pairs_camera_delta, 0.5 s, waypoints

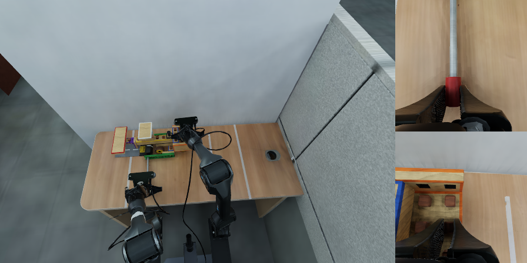R -51 23 1092, -3 6 100, 99 -9 4, 13. L -249 280 1013, -6 16 99, 99 -8 7, 18. Camera 1026, 0 -56 -83

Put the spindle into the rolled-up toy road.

R: position x=+0 y=+0 z=+0 grip=-13 | L: position x=-2 y=-16 z=+7 rotation rx=+0.4 ry=-0.1 rz=+0.6 grip=-18
